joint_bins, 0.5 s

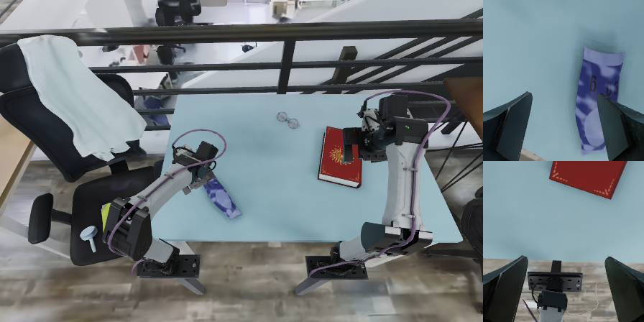R joints -9 84 108 -87 -5 -9, 271 -332 300, 46 1 -89, 3 -100 0, 87. L joints -27 83 61 -51 -28 -58, 284 219 112, 45 30 -84, 59 -81 2, 74. Camera -181 30 974, 55 1 -84, 1 -100 -1

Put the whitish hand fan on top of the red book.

157 121 109 140 135 144 255 181 96 102 142 146 183 153
